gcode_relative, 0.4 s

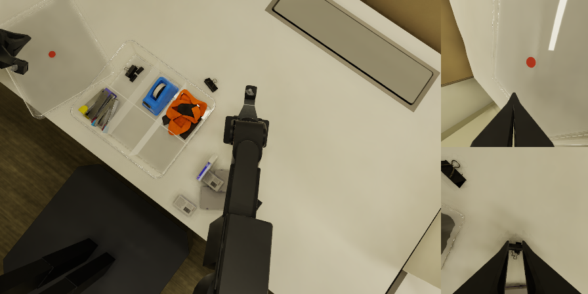R 587 -195 30, 23 12 -96, 51 -86 1, 22. L 431 412 53, 70 1 -71, -71 0 -70, 0. Camera 432 -232 832, 10 7 -99, 60 -80 0

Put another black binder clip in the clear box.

T1 G91 G1 X-33.3 Y36.4 Z22.0 A-0.1 B-0.1 C3.8 S11.7
